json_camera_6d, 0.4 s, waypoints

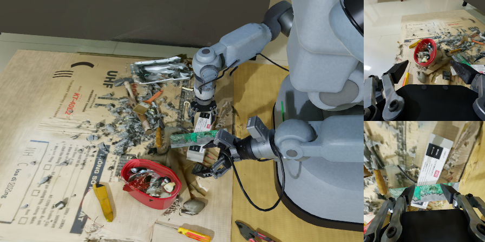R 78 11 1390, -1 68 73, 100 -6 7, 67. L 51 117 1074, -78 26 57, 26 -70 67, 101. Camera 1091, 0 -68 -73
{"right": {"position": [0.078, 0.011, 1.390], "rotation": [-0.089, -0.732, 0.676, 0.996, -0.061, 0.065], "gripper": 0.067}, "left": {"position": [0.051, 0.117, 1.074], "rotation": [-0.568, -0.669, -0.479, 0.257, -0.697, 0.669], "gripper": 0.101}}

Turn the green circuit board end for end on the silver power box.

{"right": {"position": [0.077, 0.011, 1.376], "rotation": [-0.508, -0.632, 0.585, 0.861, -0.370, 0.348], "gripper": 0.086}, "left": {"position": [0.051, 0.117, 1.074], "rotation": [-0.568, -0.669, -0.479, 0.257, -0.697, 0.669], "gripper": 0.101}}
